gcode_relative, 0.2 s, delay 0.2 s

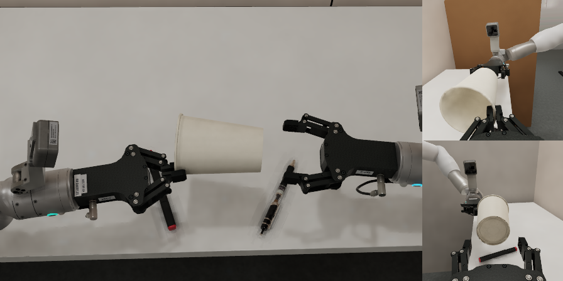R 444 -89 185, 0 100 8, 100 0 1, 72. L 405 56 186, 21 -98 5, -98 -21 0, 4. Camera 61 -15 854, 51 4 -86, 7 -100 -1

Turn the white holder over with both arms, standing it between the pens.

T1 G91 G1 X-1.4 Y5.3 Z-1.5 A0.5 B0.1 C-0.7 S72.1
T2 G91 G1 X0.0 Y0.0 Z0.0 A0.0 B0.0 C0.0 S0.0
